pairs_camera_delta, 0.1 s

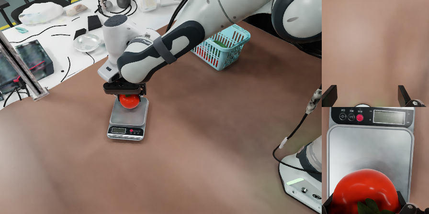R -128 -32 855, 0 60 80, -100 -2 2, 80. L -645 244 161, 9 62 78, 61 -66 45, 88. Camera 739, -1 -59 -81

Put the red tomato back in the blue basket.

R: position x=+3 y=-3 z=+0 rotation rx=+1.0 ry=+1.0 rz=+0.0 grip=-41
